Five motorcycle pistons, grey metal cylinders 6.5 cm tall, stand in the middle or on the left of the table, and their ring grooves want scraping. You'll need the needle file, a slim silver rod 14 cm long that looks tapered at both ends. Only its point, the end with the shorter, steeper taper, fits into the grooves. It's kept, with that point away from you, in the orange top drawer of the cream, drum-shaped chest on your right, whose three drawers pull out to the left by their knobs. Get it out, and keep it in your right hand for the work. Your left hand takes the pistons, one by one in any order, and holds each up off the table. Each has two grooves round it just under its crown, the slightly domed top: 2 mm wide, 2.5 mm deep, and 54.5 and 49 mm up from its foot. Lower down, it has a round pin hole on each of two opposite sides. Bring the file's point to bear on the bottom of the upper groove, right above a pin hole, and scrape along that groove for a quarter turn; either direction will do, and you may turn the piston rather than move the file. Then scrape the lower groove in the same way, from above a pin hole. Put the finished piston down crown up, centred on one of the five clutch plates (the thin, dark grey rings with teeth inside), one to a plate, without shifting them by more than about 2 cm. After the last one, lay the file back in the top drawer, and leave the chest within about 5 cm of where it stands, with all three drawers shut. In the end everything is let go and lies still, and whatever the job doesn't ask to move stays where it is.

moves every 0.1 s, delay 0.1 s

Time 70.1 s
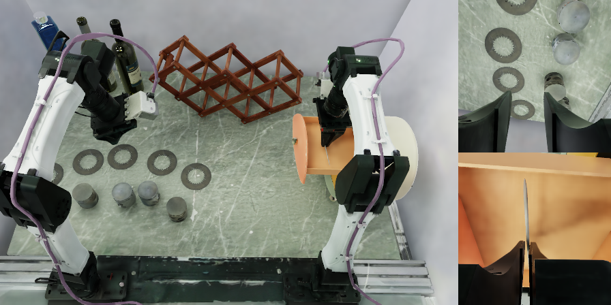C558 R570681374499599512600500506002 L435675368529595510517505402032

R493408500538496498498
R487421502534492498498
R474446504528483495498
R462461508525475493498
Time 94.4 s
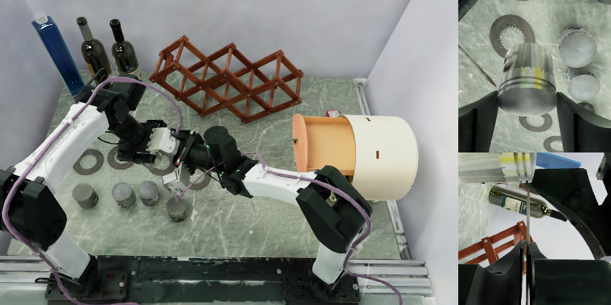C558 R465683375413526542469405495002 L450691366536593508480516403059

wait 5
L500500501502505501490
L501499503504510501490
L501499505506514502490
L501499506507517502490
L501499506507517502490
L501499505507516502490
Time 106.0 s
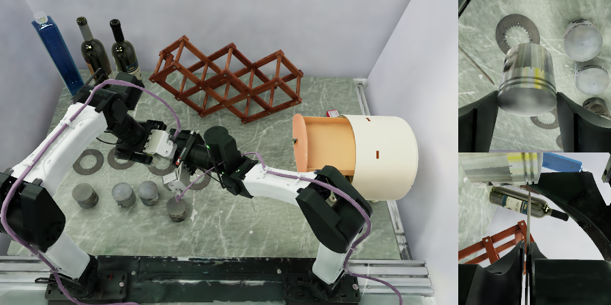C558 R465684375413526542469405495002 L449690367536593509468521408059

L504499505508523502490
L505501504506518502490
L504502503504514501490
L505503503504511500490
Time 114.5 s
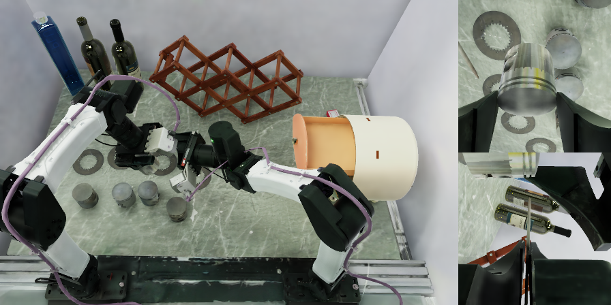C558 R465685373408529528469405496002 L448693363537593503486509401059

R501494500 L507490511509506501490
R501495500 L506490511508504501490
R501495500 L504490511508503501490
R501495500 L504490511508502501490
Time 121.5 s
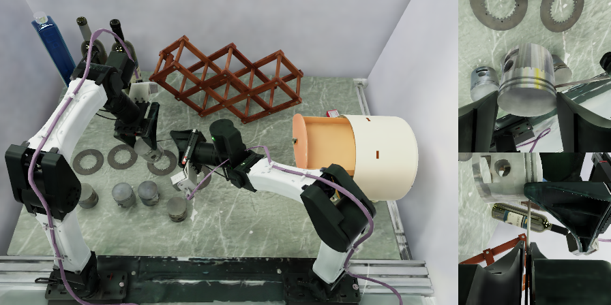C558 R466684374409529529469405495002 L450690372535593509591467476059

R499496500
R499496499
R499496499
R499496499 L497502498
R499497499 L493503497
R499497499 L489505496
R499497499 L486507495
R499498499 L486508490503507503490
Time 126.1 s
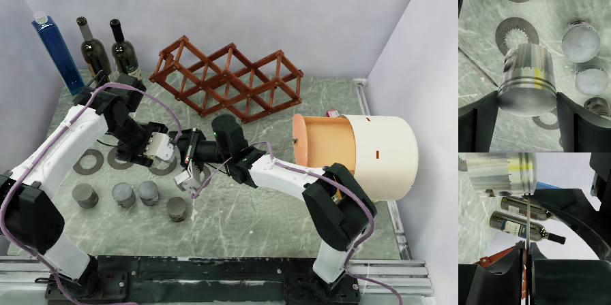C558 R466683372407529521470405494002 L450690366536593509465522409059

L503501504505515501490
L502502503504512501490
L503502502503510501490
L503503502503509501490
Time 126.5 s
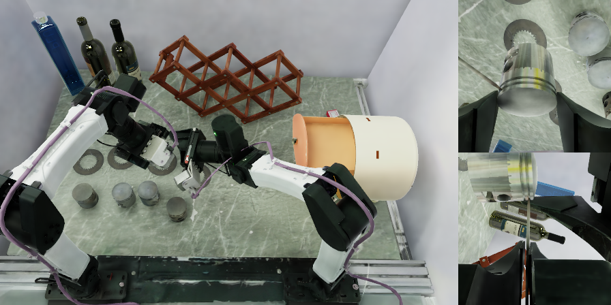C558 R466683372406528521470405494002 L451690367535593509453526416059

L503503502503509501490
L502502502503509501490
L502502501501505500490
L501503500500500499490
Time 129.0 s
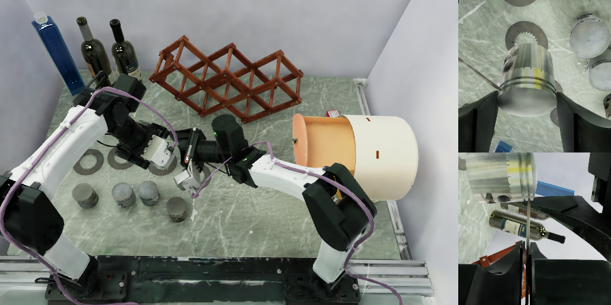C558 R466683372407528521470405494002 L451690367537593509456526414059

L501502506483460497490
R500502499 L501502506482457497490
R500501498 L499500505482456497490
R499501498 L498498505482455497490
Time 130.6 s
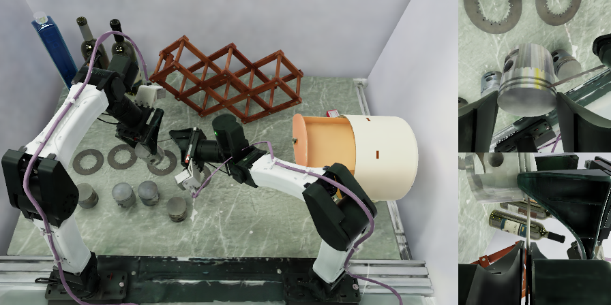C558 R466682373406528521470405494002 L451690370536593510587470460059

R501502500 L499502503493486499490
R501502500 L499503503495491500490
R501503500 L499503504497495500490
R501502500 L499503504498497500490
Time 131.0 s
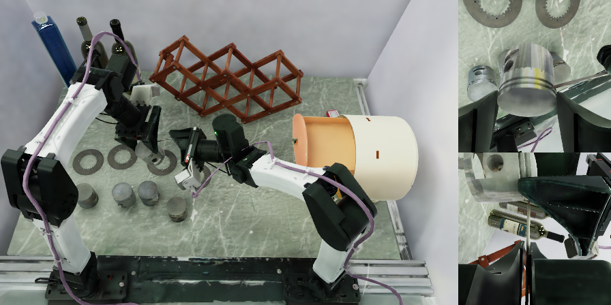C558 R466682373406528522470405494002 L451689370536593510591467473059

R501502500 L498503504498497500490
R501502500 L498503504498497500490
R500502500 L498503504
L499501503
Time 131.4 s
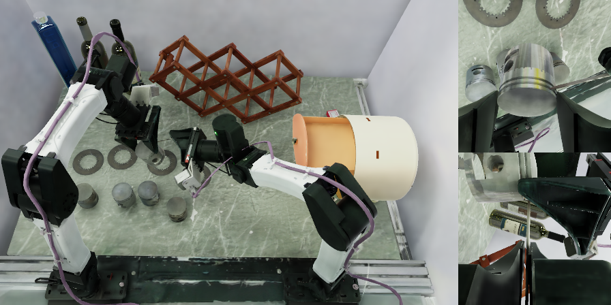C558 R466683373407529522470405494002 L451690370536593509591467476059

L499499502
L500498501
R500498500
hold
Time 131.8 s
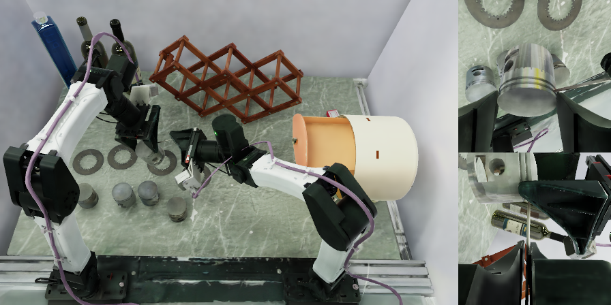C558 R466683373407529522469405495002 L450691371536593509591467477059

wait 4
L496501498
L492503497
L488505496
L485507495
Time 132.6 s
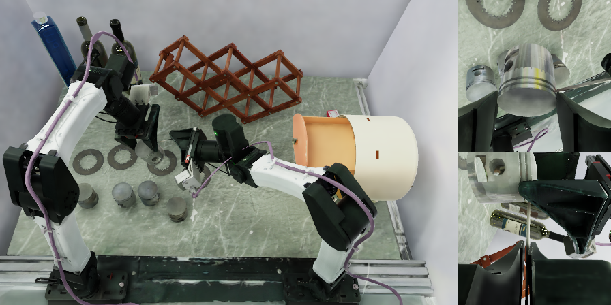C558 R466683373407529522470405494002 L450690371536593509592467477059

L487506492502507501490
L490503490504513502490
L496499488511530503490
L499496487517543504490
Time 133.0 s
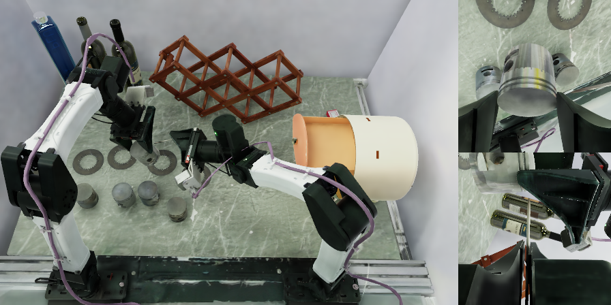C558 R466683373407529522469405494002 L446692371536593509591468473059

L501495484522557506490
L503493483526566507490
L503493484529571508490
L500494485530573508490
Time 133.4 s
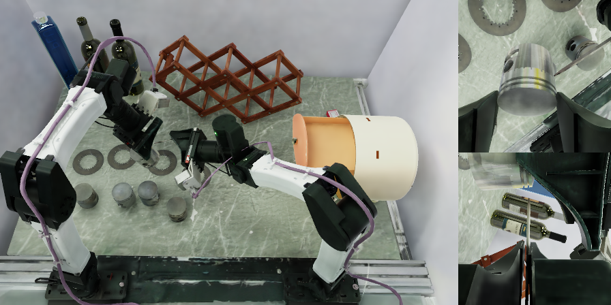C558 R466683373407529522469405494002 L448692368537593508567480428059

L498495488529571508490
L497496491528568508490
L497498494523554507490
L497500495518542506490
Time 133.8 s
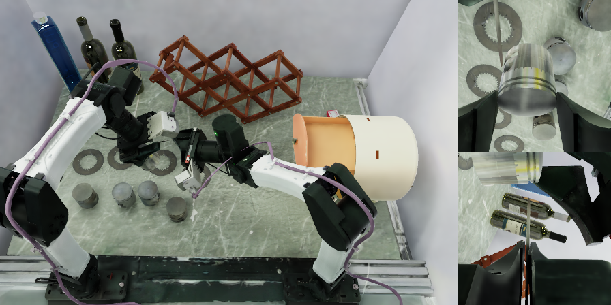C558 R466683373407529522469405494002 L448690364538592507510504401059

L499499498513527505490
L502498501509517504490
L503498501506510503490
L502498501504506503490
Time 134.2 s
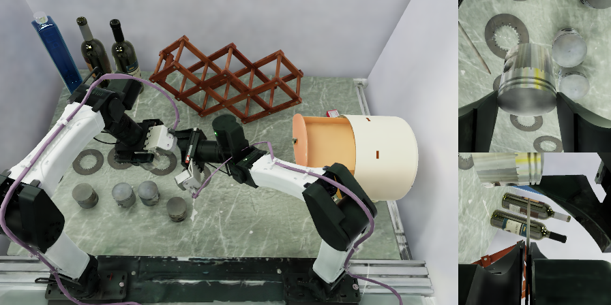C558 R466683373407529522469405494002 L449690364538592507485514402059

L500498501504504503490
L498498502503503503490
L498499502503503503490
L498499502503502503490
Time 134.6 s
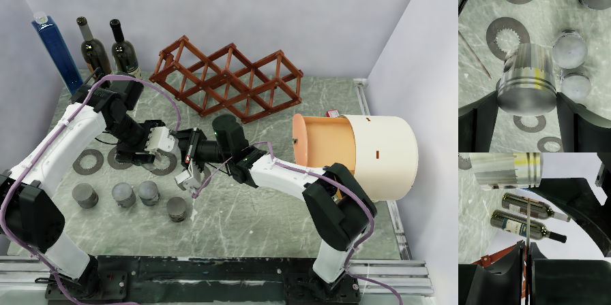C558 R466683373407529522469405494002 L450689364538592507482515403059

L497500501503502503490
L497500500502502503490
L498500500502501502490
hold
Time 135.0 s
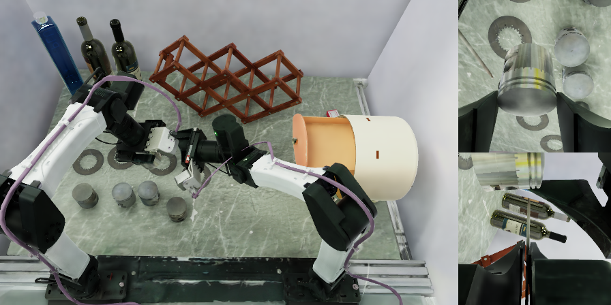C558 R466683373407529522469405494002 L450689364537593508480516403059

hold
hold
hold
L499500498
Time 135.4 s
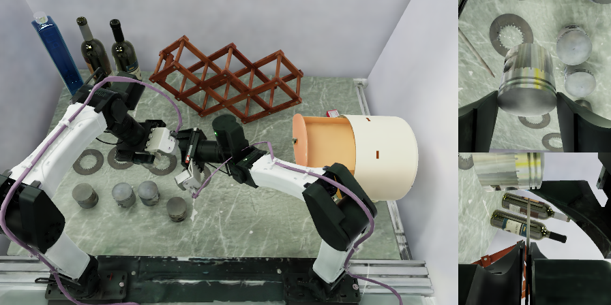C558 R466683373407529522469405494002 L449689365536593509480517403059

L499500498
hold
hold
L501500502503508501490
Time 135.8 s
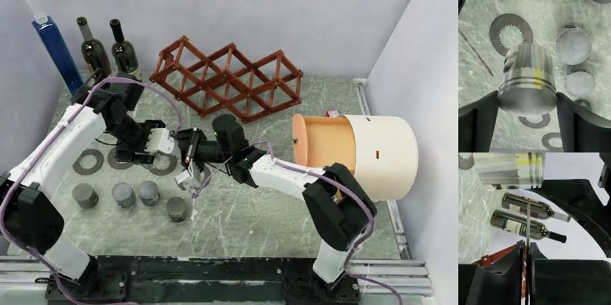C558 R466683373407529522469405494002 L449689364536593509480517403059

L501500505506516502490
L502499507508523502490
L503498508510526503490
L504498507509525502490
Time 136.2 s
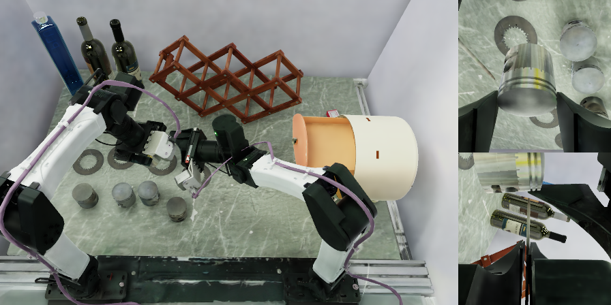C558 R466683373407529522469405494002 L450689365536593509467521408059

L504498507508523502490
L504499505507517502490
L503501504505513501490
L503502503504510501490
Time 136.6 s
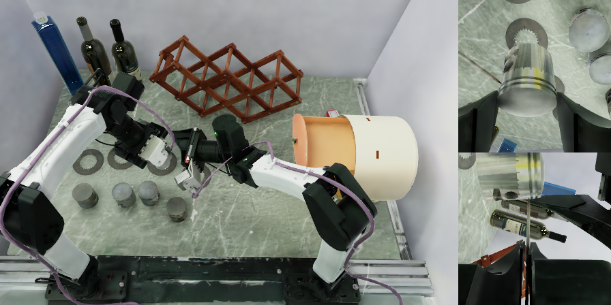C558 R466683373407529522469405494002 L450689367535593509449527418059

L504502503504510500490
L504500504504509500490
L504498503503509500490
L503498502502504500490
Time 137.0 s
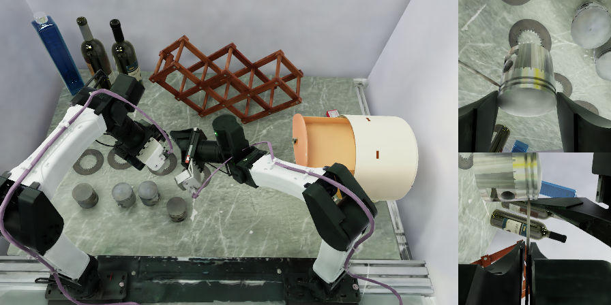C558 R466683373407529522469405494002 L451689367535593508442529424059

L502498501500500499490
L501499501
L501498501
L501498501
L501498501
L502498501
L501499501
L501498501
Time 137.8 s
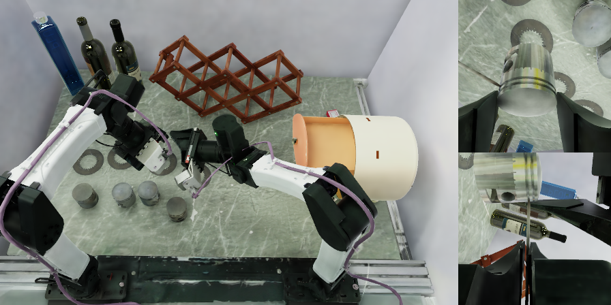C558 R466683373407529522469405494002 L451689367535593508441529425059

L501499501
L502498501
L502499501
L502499501
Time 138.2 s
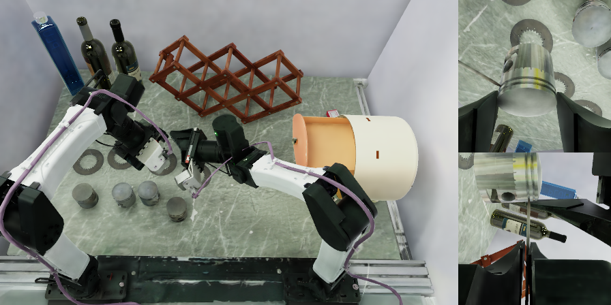C558 R466683373407529522469405494002 L451689368535593509441529424059

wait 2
L501499500499498499490
L501498500498495499490
L501498500495488498490
L501499501492481498490
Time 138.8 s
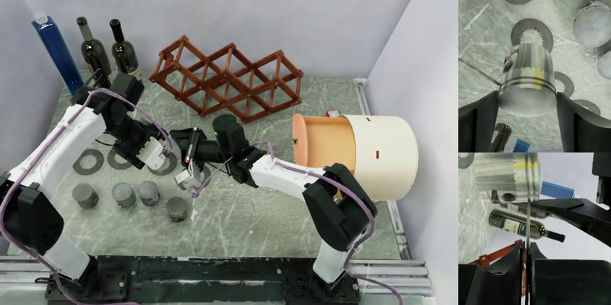C558 R466682373406528522470405493002 L451688368536593509444529422059

R500504500 L502503502488471497490
R500506500 L502506503485464497490
R500506500 L502506503483459496490
R500505499 L502505502482456496490
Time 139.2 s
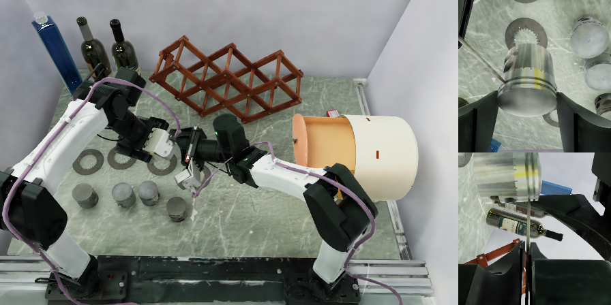C558 R466682373406527522471405493002 L451687368536593509467522408059

R499504500 L501503501482455496490
R499503499 L500501501482454496490
R499502499 L499501502482454496490
R499503499 L499501503482453496490
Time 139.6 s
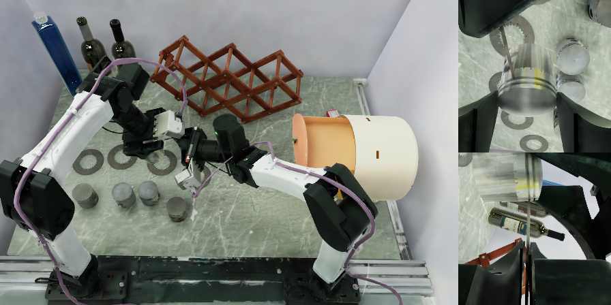C558 R467682373407528523470405494002 L452688368536593508507506400059

R499503499 L499503504483453495490
R499503499 L498505505483452495490
R499503499 L498505505483453495490
L498504506482453496490
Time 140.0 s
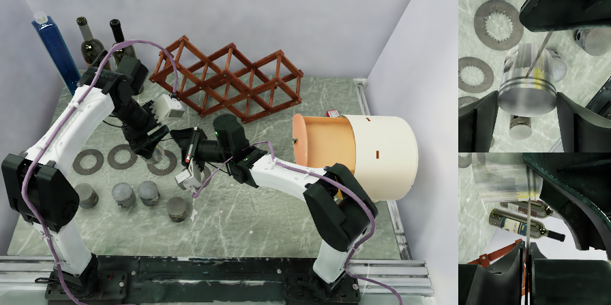C558 R466682373407528522470405494002 L452688369536593508548489413059

L498502505482453496490
L498501504482453495490
L498501501484458496490
L499501501485462496490
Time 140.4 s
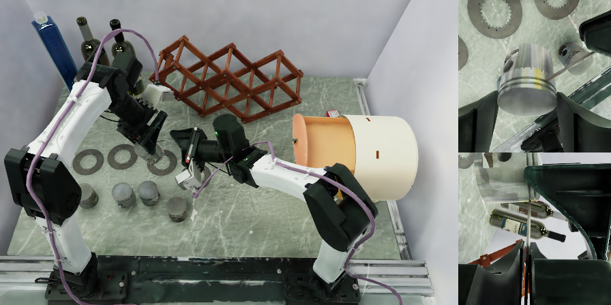C558 R466682373407528522470405494002 L451688370536593509579475444059

L499502501489471497490
R500502501 L500503502491478497490
R500502501 L500504502494486498490
R500503501 L501504502496492499490
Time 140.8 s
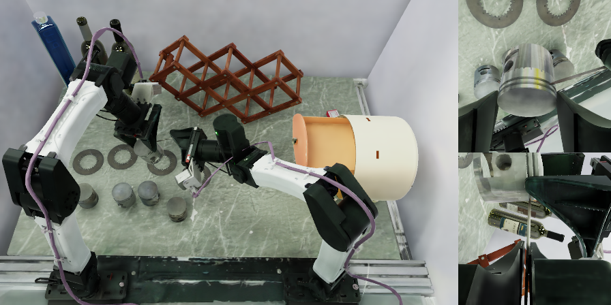C558 R466682373406528522470405493002 L450688370535593509590469469059

R500503500 L501504502498495499490
R500502500 L501504502498497499490
L501504502499497499490
L501504502
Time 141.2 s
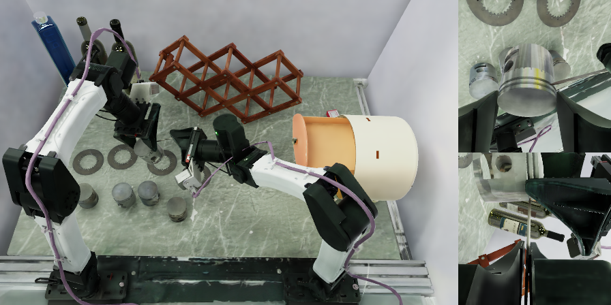C558 R466682373406528522470405494002 L450688370535593509591468474059

L500503502
L500503502
L500503502
L501503502
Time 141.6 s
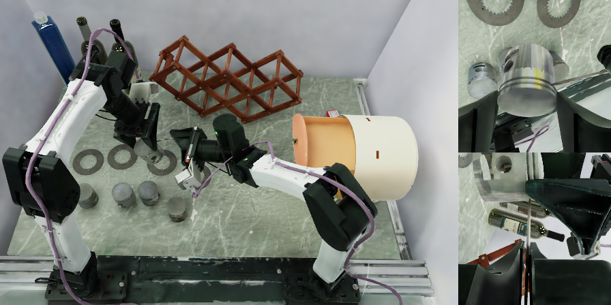C558 R466682373407528522470405494002 L450688370535593509592468476059

L501502501
hold
hold
hold
